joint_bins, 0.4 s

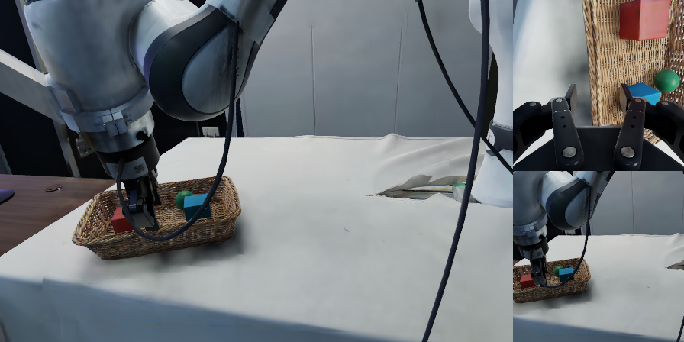R joints 41 35 -13 -103 -21 133 20, 598 250 96, 16 -35 -92, 37 -84 39, 50. Camera 273 653 350, 30 -88 -38, -95 -29 -9

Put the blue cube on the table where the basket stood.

125 119 123 125 150 120 163 222
